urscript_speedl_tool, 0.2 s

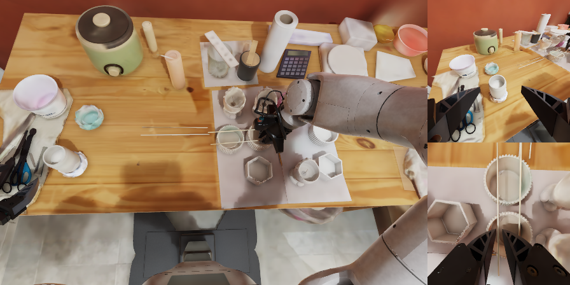R 209 667 261, -20 98 -2, -11 0 99, 13. L -407 529 101, 30 58 76, 92 2 -38, 90. Camera 721, 6 94 34, 100 -7 0

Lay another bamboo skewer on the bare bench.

speedl(in_tool([-0.008, 0.000, 0.024, 0.00, 0.00, 0.00]), a=5) # right
rq_move(224) # right
speedl(in_tool([0.000, 0.000, 0.000, 0.00, 0.00, 0.00]), a=5) # left
rq_move(0) # left
